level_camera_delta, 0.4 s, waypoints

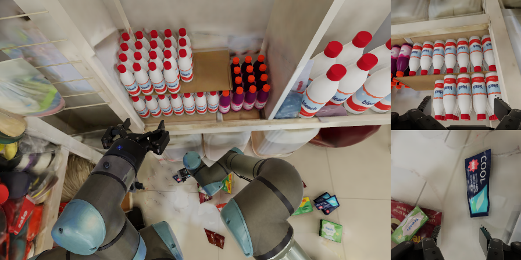R -73 1194 216, 0 100 0, -39 0 92, 56. L -167 523 233, 11 54 84, -99 1 13, 88. Camera 1253, -6 93 37, 100 7 0

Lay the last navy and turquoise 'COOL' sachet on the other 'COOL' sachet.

R422501498500499500501
